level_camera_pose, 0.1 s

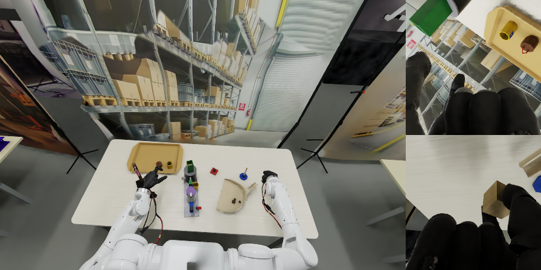R 467 1129 587, -36 88 29, -64 -1 -77, 25, tips 14 -119 203, 15 -155 196, -3 -123 128, 10 -123 116, 29 -121 107. L -219 1008 551, 82 26 51, -53 0 85, 44, tips -14 117 224, -9 168 206, -14 122 126, 0 125 114, 14 123 106. Camera 1255, 2 75 66, 100 -3 0
R617782397464588529436499423025t500500500i500500500m500500500r500500500l500500500 L445752388582526551447500585044t500500500i500500500m500500500r500500500l500500500

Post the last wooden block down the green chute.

R610780398463588529439500421018 L445752388582526551447500585047i501499500
